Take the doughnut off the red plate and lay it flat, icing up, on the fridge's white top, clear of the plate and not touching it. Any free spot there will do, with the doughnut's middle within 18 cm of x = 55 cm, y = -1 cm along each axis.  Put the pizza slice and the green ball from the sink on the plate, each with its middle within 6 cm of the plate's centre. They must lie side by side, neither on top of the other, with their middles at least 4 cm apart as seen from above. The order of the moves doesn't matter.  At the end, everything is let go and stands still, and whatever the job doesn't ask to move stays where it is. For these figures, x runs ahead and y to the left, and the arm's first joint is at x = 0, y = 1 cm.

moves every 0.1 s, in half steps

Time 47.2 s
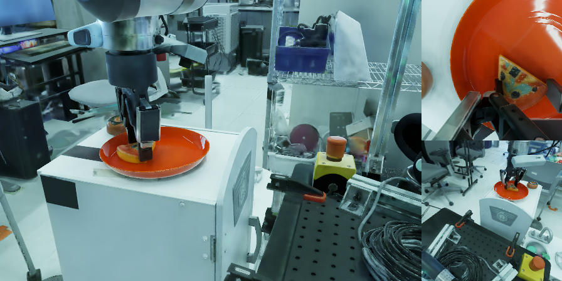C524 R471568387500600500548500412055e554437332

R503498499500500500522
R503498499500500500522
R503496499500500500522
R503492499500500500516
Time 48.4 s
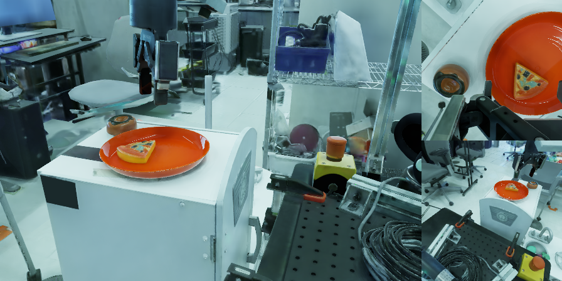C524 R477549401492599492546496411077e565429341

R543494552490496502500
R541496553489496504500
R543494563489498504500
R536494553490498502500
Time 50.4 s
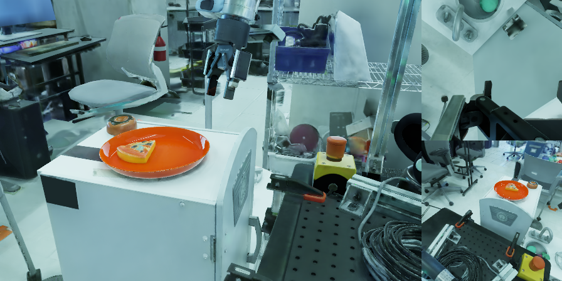C524 R505564445479594472547485413077e556442366

R516572532490496502500
R511578528490496502500
R510586525489496504500
R508572520490498502500
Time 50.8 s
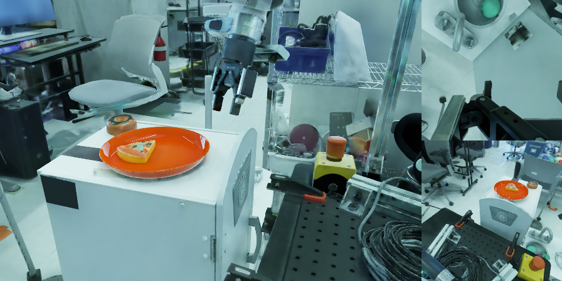C524 R509575448477592469548483414077e552449372

R509578518489498504500
R506582514489496504500
R507592512488496505500
R505576512491496505500
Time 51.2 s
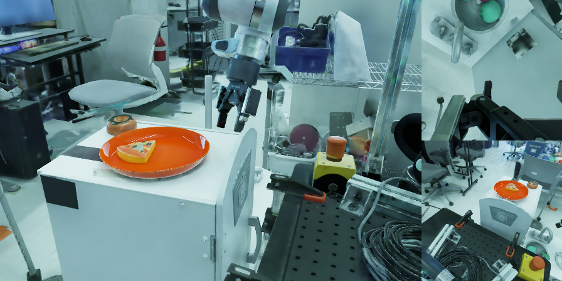C524 R511586450475590465548481415077e550456378

R506582510489496504500
R506584510488496505500
R506592510488498505500
R505578509489498504500
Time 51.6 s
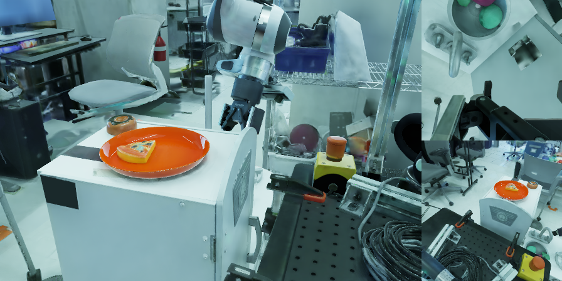C524 R513598450472588462549478415077e549464384

R506582510489498504500
R505586512488496505500
R505594512488496507500
R505580509490496506500
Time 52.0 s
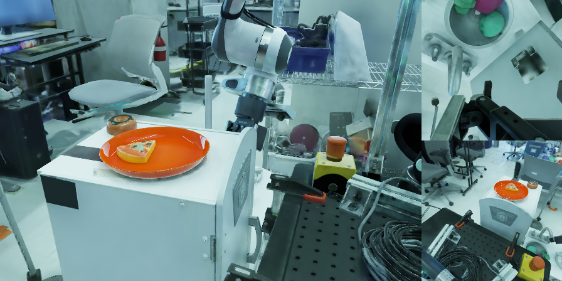C524 R515609451470586458549476416077e549473390

R503586508490496506500
R497590505490496506500
R494598504488498505500
R495584502489498504500
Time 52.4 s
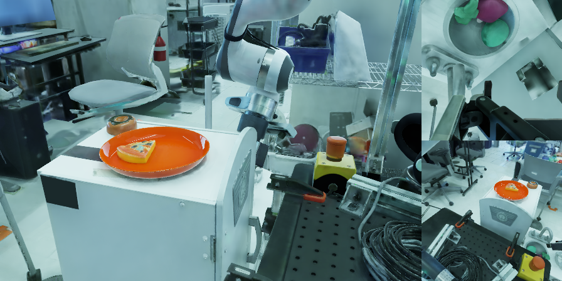C524 R516621452468584455550475417077e550483396

R491588500492496503500
R487592500495496502500
R480596499496496503500
R483584498
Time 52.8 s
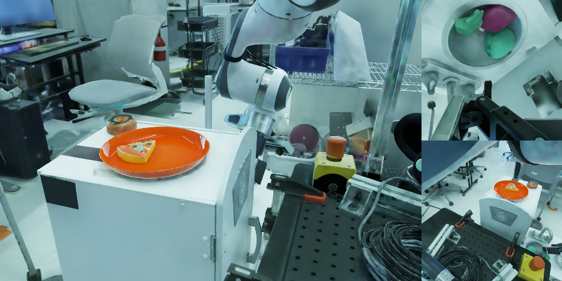C524 R515632451467582453550473418077e551493399

R484580501
R486572502
R485564504
R485558504
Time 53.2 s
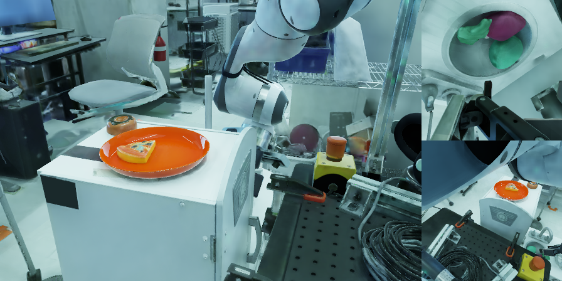C524 R513641451467582453551473418077e551501400

R488552503
R490544502
R490540502
R491536500
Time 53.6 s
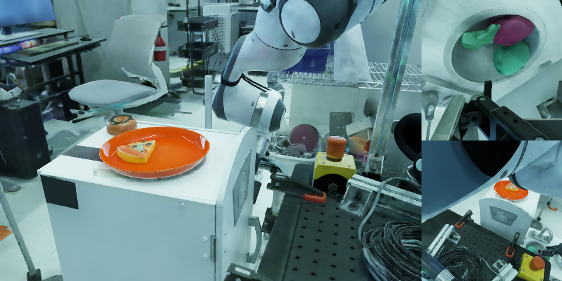C524 R512645450467582453552474419077e551505400

R491536500
R493536501
R494532499
R496526500
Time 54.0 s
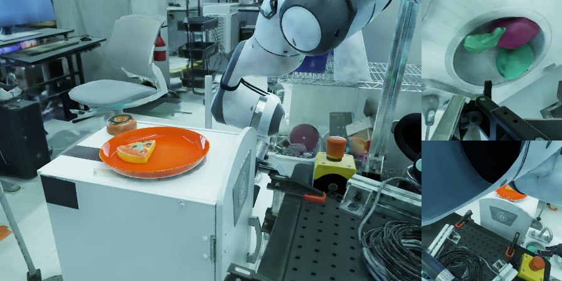C524 R511648450467582453553474419077e552508400

R497522501
R497518501
R497516501
R498514499
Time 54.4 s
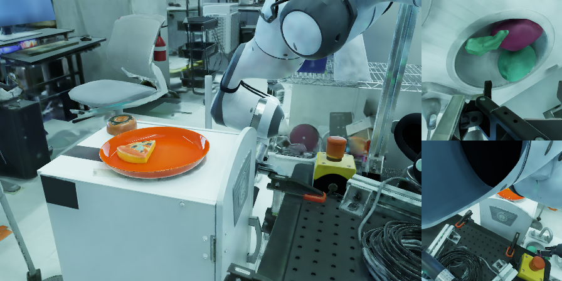C524 R511649451467582453552474419077e552510400

R499510497
R501506498
hold
hold
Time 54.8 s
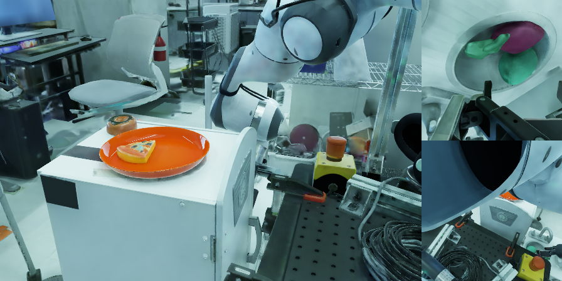C524 R511651450467582453551473418077e552511400

hold
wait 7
R492522485
R482540473
R478552467
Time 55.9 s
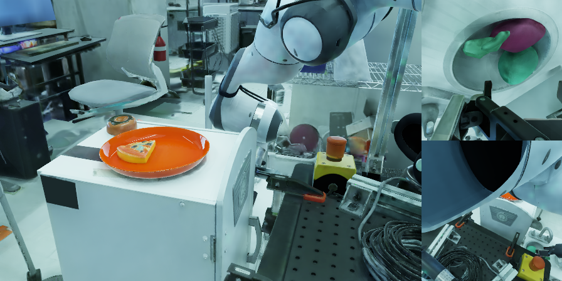C524 R509652449467581452551473419077e552512400

R479560470
R480556477
R482550482
R483542489
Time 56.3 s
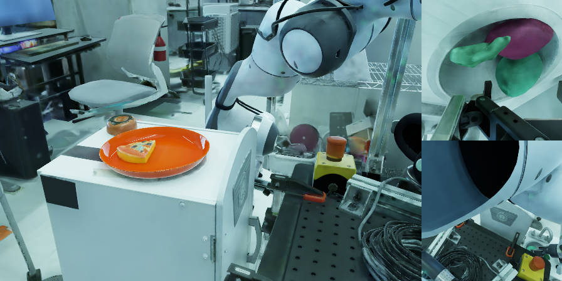C524 R507659444467581451552472419077e552517399

R484536492
R485530495e509526500
R487528496e509524500
R489526495
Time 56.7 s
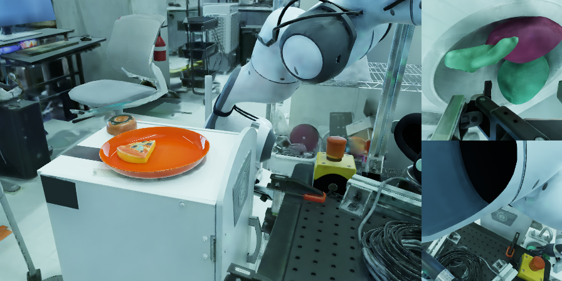C524 R505662442468581452552473419077e552519398

R493526496
R495524497
R496520500
R497516501
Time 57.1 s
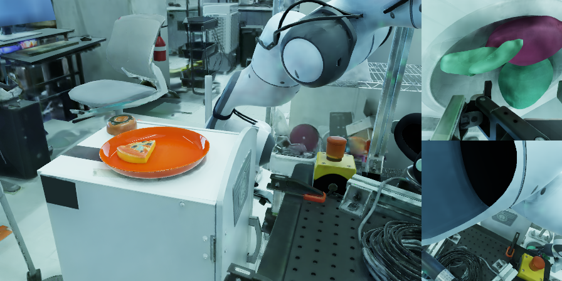C524 R505664441467581452552473419077e553521398

R498512504
R500510504
R501510503
R501510503
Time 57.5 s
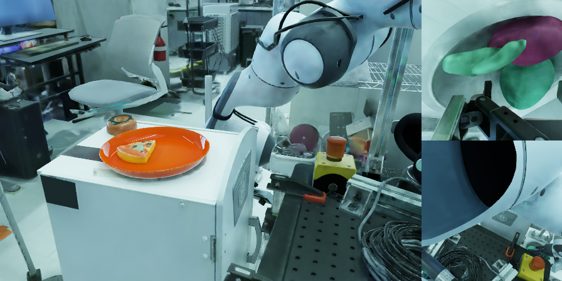C524 R505664442467582452552473419077e553521398

R502510501
R500508500
R499504502
hold
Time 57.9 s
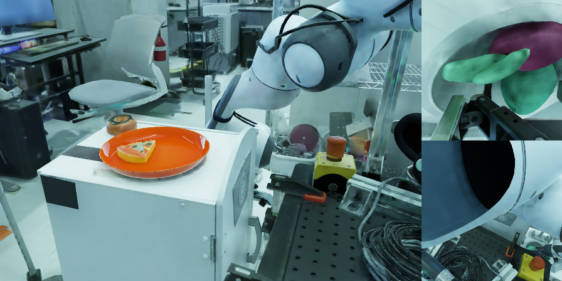C524 R505666442468582452551473419077e553523398

hold
hold
hold
hold
hold
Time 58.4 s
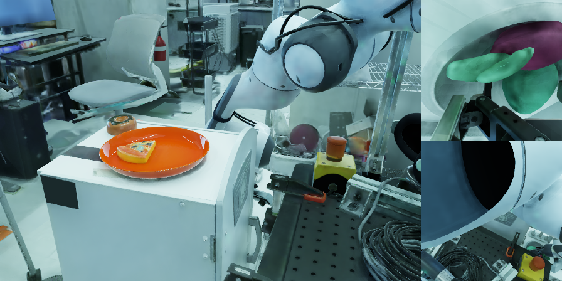C524 R505666442467582453551473418077e553523398

R501500498498500499460
R501500498498500499460
R501498498500500500460
R499498497500500500460
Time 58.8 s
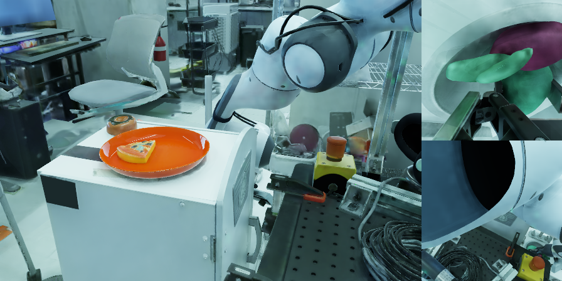C524 R505666442468582453551473418051e553523398

R499498497500500500460
R499498497500500500460
R499498497500500500460
R499498497500500500460
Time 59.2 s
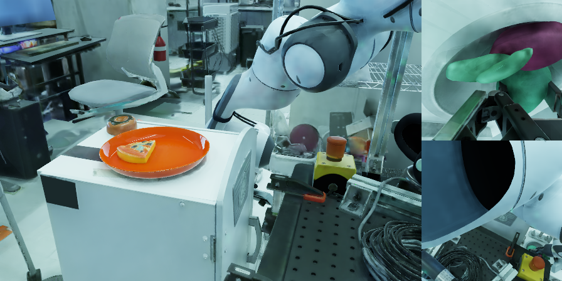C524 R505666442468582453551473418046e553522398

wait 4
R515474501
R532448502
R549410519
R559378535
R557350543
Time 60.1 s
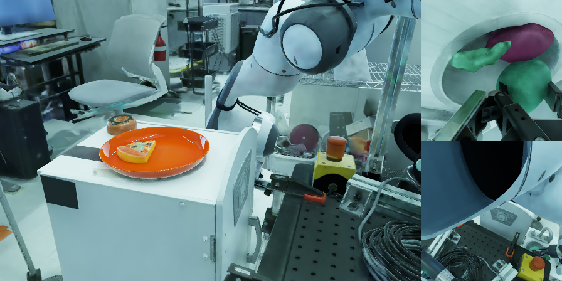C524 R509657446468583454550473418046e553514400

R552334539
R542328527
R534326517496496503490
R523328502498496504490
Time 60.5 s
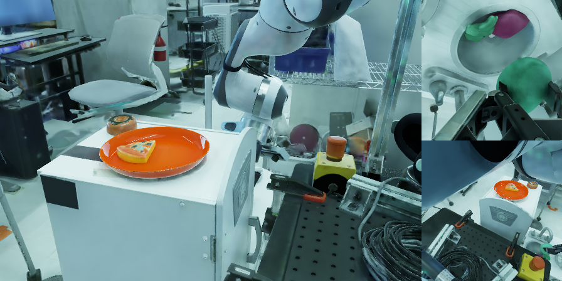C524 R514634455467583454550473417046e553496401

R512328493
R501330480503496504490
R491330473
R487332467503498504490
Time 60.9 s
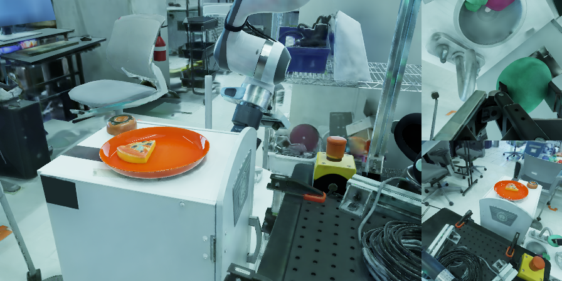C524 R512611456466583455551476418046e553478397

R486332464503498504490
R487332467504500502490
R487332467504500502490
R485332466504502502490
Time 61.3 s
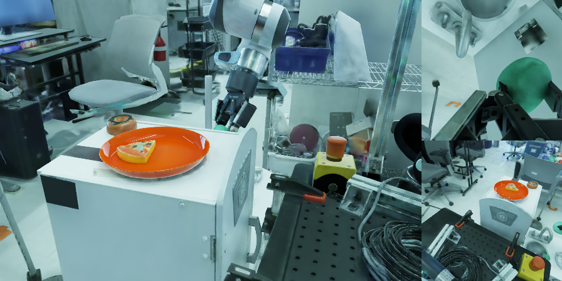C524 R507589454465583457553480418046e554462389

R486334464503502504490
R483338454
R482342445503502504490
R479352425
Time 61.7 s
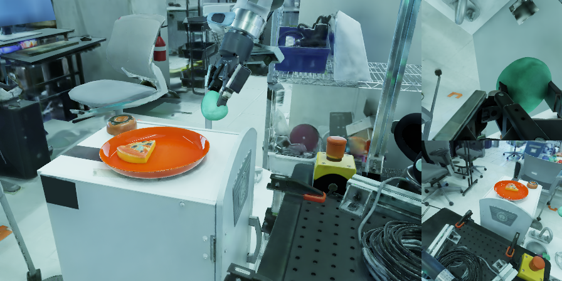C524 R502566450464584459553482417046e559448380

R477362406503502504490
R478388398503502504490
R483414398505502503490
R489434404505502503490
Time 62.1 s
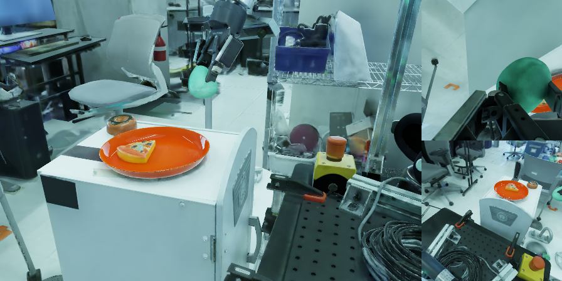C524 R496550437463584460554484417046e565437369

R501456429
R501466429504504502490
R500472427505504503490
R495472415505504503490
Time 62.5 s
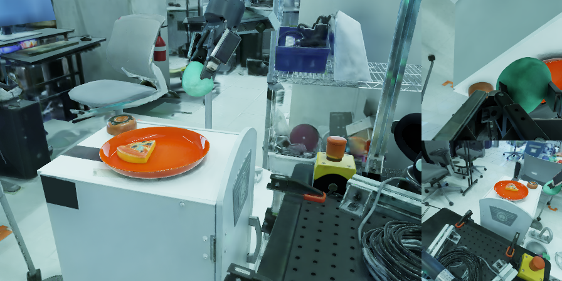C524 R494547426462584461554485417046e571431362

R496474431505504503490
R494476426505502503490
R494480421505504503490
R492484412505504503490
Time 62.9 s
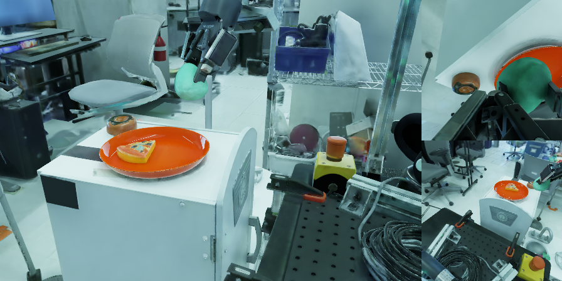C524 R491545414462584462554487417046e576427357

R497486429505502503490
R496488427505502504490
R494488426505504504490
R492490416505504504490
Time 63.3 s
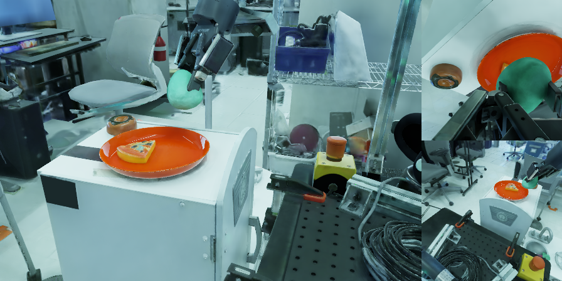C524 R489546403462585464554489417046e581425353

R492488434505504504490
R492508438505504504490
R492528443502506505490
R491542445502506505490
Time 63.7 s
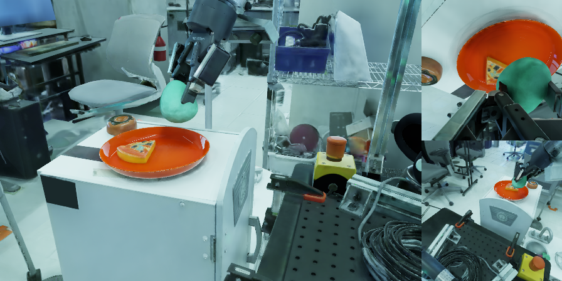C524 R487549392461585465554490416046e583424350

R493536459502504505490
R494538479504502506490
R495540497504500506490
R496542507
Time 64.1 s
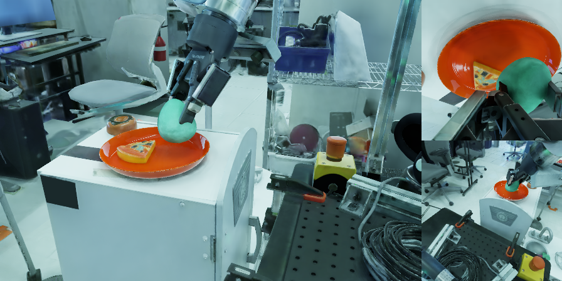C524 R487555387460585465553490416046e581424350

R495542511
R494538513
R492530512
R489524513
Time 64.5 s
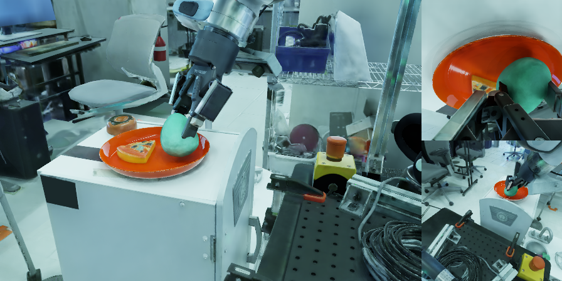C524 R488560386461585465553490416046e577426350

R489520513
R487518514
R489518514
R488514516
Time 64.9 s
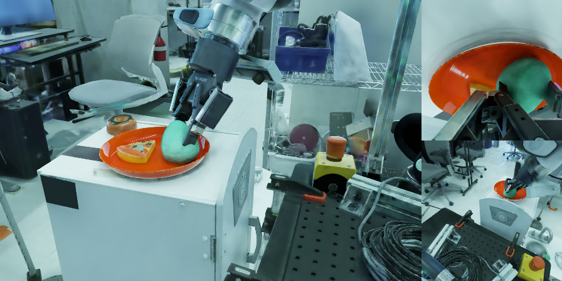C524 R488563386461585465553490416046e575426351

R488508516
R487504518
R485500517
R485498517
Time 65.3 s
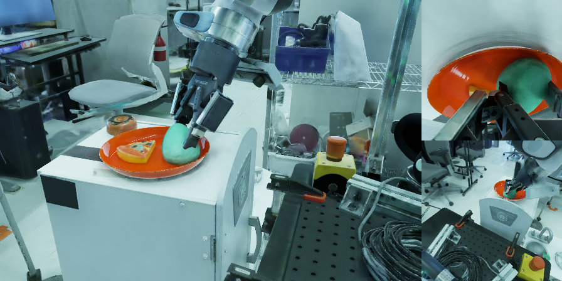C524 R488564386461585465553490416046e574427351

R485498517
R488500516
R492502512
R496502507
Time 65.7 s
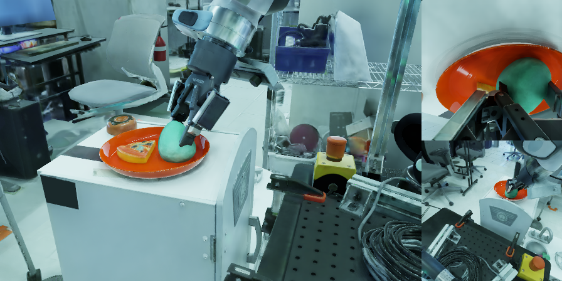C524 R486564388459585466553492416046e574427351

hold
hold
hold
hold
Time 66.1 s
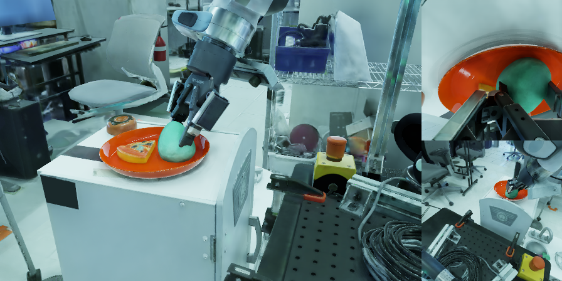C524 R486564388459585466553492416046e573427351

R501498498498500499532
R501498498498500499532
R501498498498500499532
R501496498498500499524
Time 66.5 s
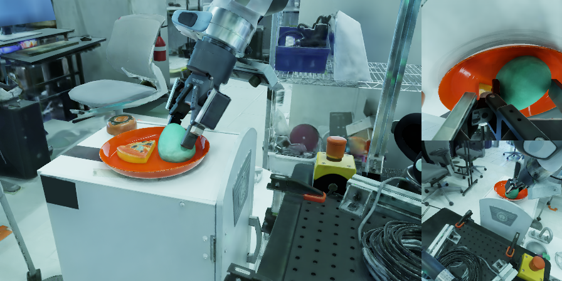C524 R486564388459585466553492416065e573427351

R501494498498500499516
R502492496498500499507
R506474501
R512458503
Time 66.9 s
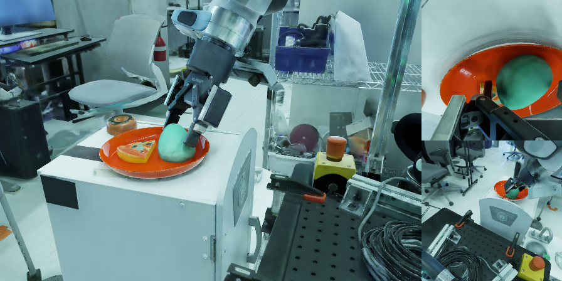C524 R486563389459585467554493416077e574427351

R519430507
R524406510
R531386510
R536378509
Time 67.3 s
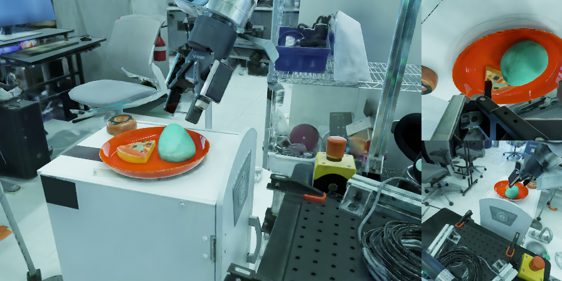C524 R487553392459585467554494416077e581424350

R534408499
R529444490
R526478484
R525498481496502494500
